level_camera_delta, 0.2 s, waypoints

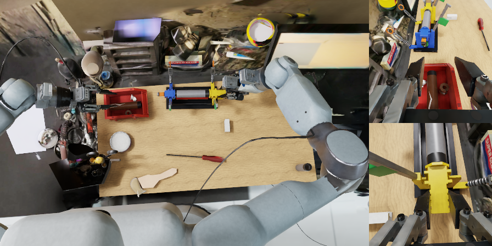R 135 1234 308, -53 84 1, -1 -1 100, 23. L -237 1134 260, 88 47 6, 6 1 -100, 41. Camera 1460, 0 99 16, 100 0 0

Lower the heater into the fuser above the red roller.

R501504499500500499477 L500500500500500500499
